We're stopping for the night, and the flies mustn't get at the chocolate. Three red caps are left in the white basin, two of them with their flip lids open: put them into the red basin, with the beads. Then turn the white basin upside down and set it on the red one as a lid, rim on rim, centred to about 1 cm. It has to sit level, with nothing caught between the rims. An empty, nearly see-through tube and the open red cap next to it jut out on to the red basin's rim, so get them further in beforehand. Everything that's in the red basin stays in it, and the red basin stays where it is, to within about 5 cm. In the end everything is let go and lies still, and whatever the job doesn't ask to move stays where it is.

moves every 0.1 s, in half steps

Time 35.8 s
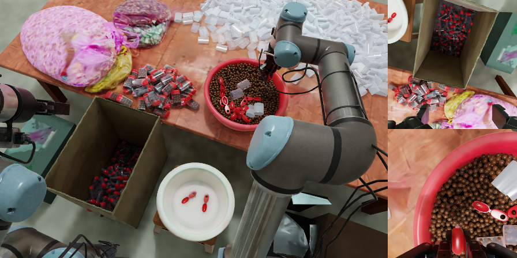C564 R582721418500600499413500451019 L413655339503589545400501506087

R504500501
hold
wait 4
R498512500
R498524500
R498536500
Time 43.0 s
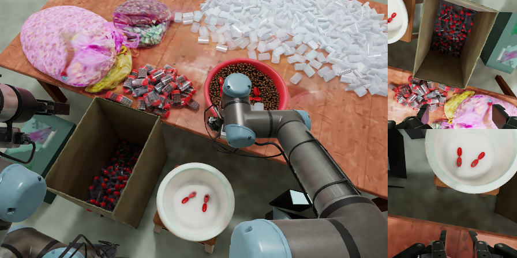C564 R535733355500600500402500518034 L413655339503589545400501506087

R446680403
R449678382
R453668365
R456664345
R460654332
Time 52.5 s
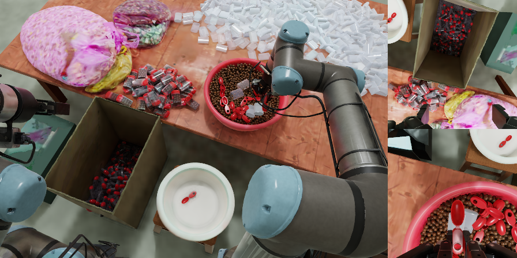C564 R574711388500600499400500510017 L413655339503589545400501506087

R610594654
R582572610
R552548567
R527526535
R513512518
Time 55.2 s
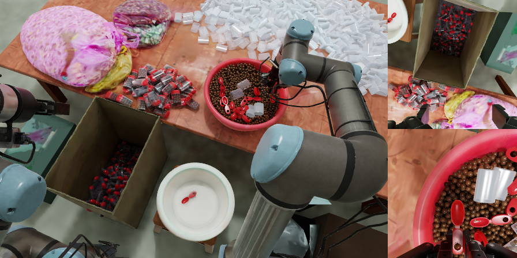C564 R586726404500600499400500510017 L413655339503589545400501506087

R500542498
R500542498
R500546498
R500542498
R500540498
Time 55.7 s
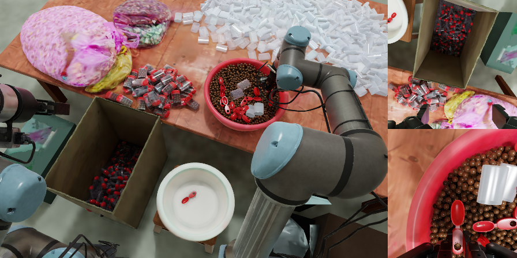C564 R586732404500600499400500510017 L413655339503589545400501506087

R500536498
R500526498500500500517
R500518500500500500517
R500510500500500500517
R500506500500500500517
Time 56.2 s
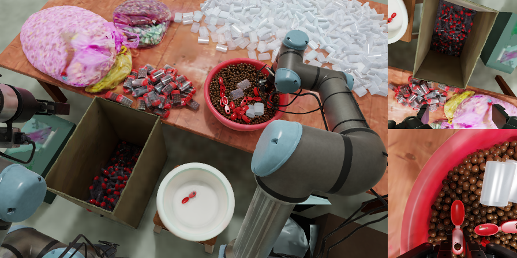C564 R586736404500600499400500510017 L413655339503589545400501506087

R500504498500500500517
hold
hold
hold
hold
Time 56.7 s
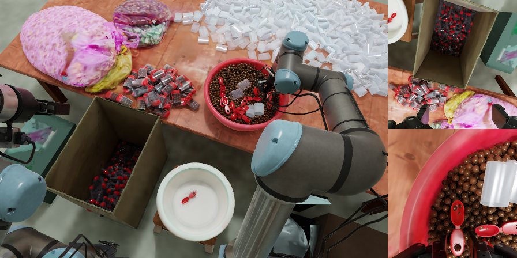C564 R586736404500600499400500510034 L413655339503589545400501506087

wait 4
R498462500
R495428497
R481400480500510500510
R467386466502520500510
R445386441502534500510
R429390423502544500510
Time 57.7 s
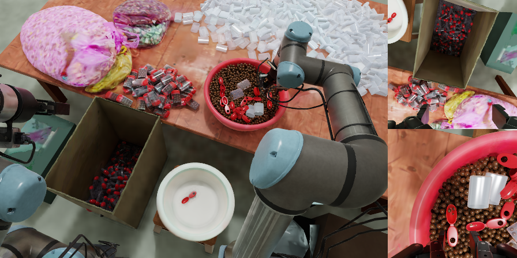C564 R583723400500600500401500517041 L413655339503589545400501506087

R416398405500552500506
R409402396500556500500
R404404392500558502500
R402406391500560502500
R402406389500560502500
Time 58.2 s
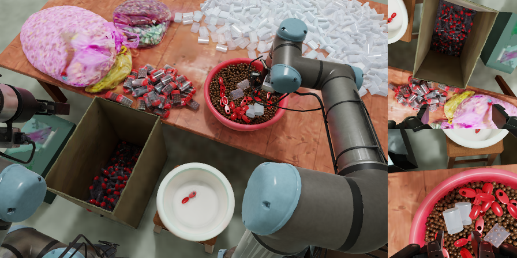C564 R570708385500600500410500544044 L413655339503589545400501506087

R402406389498562500500
R402406389498562500500
R401406387498562500500
R425430414500546500500
R449452440500532500500
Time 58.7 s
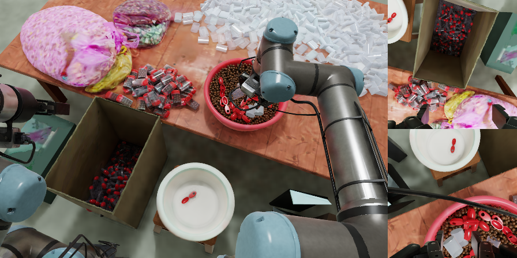C564 R556694370500600500428500569044 L413655339503589545400501506087

R471474466500518500500
R485488482500508500500
R493494491
R495498495
R497500496
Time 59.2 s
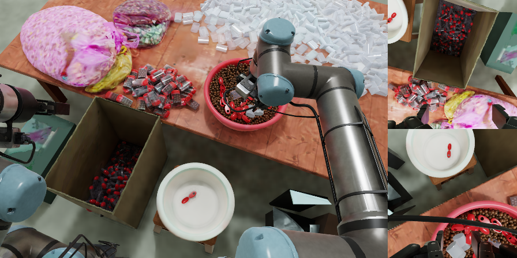C564 R553692367500600500432500573044 L413655339503589545400501506087

hold
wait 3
R496510503
R480538505
R458580506500502500500
R430630502
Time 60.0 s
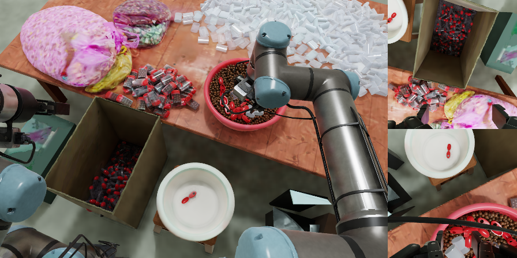C564 R551696367500600500432500573044 L413655339503589545400501506087

R402680490
R376722469500504500500
R399684468
R387704443500504500500
R379718416500506500500
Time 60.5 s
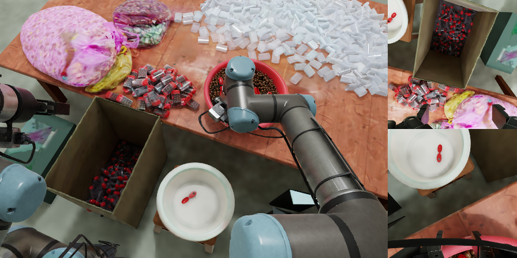C564 R535724363500600500433500574044 L413655339503589545400501506087

R403676425
R395692396
R395698367
R418656388
R418662362500504500500
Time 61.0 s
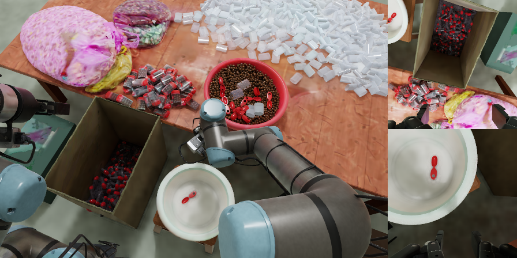C564 R520752347500600500434500575044 L413655339503589545400501506087

R426654345
R432650328500506500500
R441636326
R456610343
R471578379
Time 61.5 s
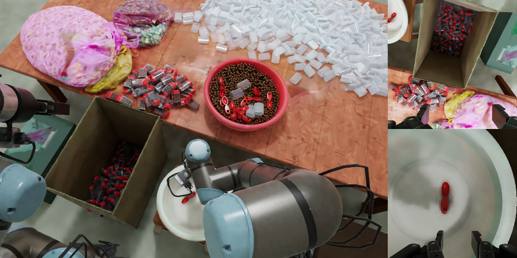C564 R510773324500600500436500577044 L413655339503589545400501506087

R483550420
R491528453
R497514476
R498508488
R499504494
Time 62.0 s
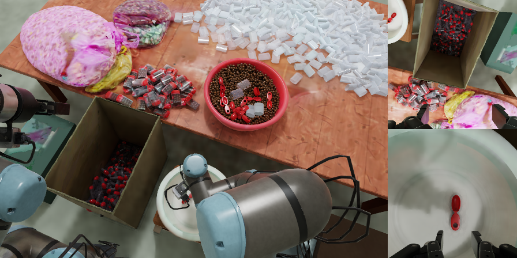C564 R508778316500600500436500577044 L413655339503589545400501506087

hold
hold
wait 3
R500512502
R498524500
R498534500
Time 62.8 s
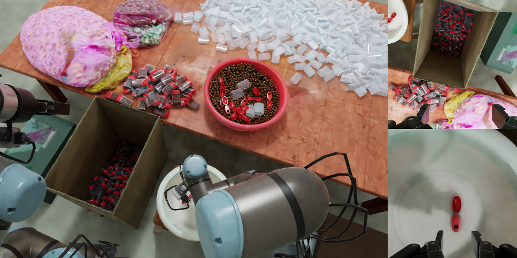C564 R508779316500600500436500577044 L413655339503589545400501506087

R498542500
R498538500
R498540500
R498542500500502500500
R498544500
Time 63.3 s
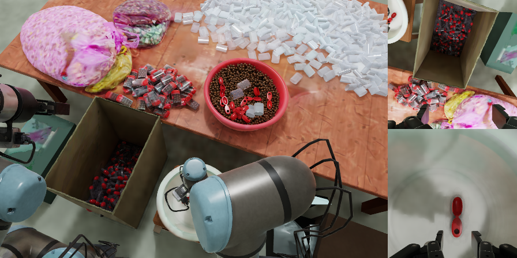C564 R508785315500600500437500577044 L413655339503589545400501506087

R498546500
R498538500
R498540500
R498540502
R498536502
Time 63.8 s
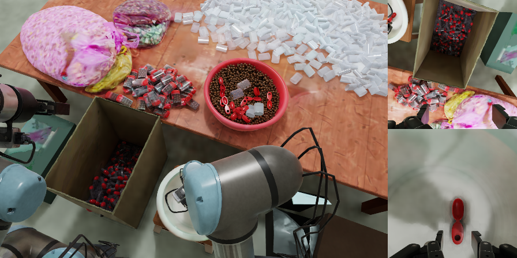C564 R508792315500600500437500578044 L413655339503589545400501506087

R500538502
R500538502
R500534502
R500528502
R500518502
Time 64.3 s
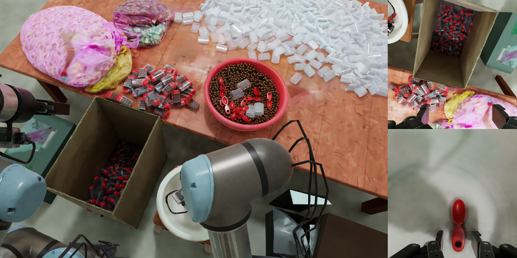C564 R508797315500600500437500578044 L413655339503589545400501506087

R498510502
R498504502500500500460
R498502502500500500460
R500500502500500500460
hold
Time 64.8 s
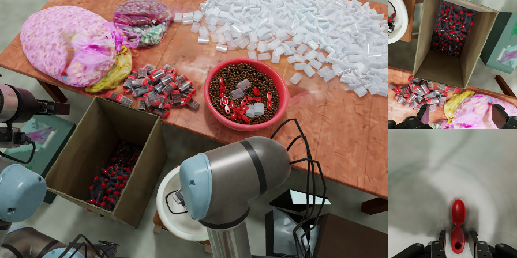C564 R508798315500600500437500578029 L413655339503589545400501506087

R500500500500500500464
R500500500500500500478
R500500500500500500483
R500500500500500500483
R500500500500500500483
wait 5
R500498500
R500494500
R500492500
R500454500
